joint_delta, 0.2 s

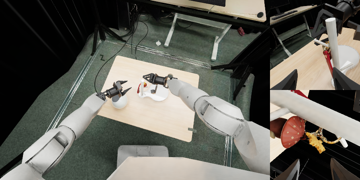R joints -37 -11 71 22 88 20 -48, 641 0 188, 37 87 -31, -21 41 89, 48. L joints 16 29 -47 -54 21 -36 28, 567 125 214, 54 -82 -19, -84 -50 -21, 53. Torso joints -71. Base. Camera 164 61 1058, 40 2 -92, 1 -100 -1

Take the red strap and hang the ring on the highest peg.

R499500500494500500499502 L500500500500500500500501 B500500500
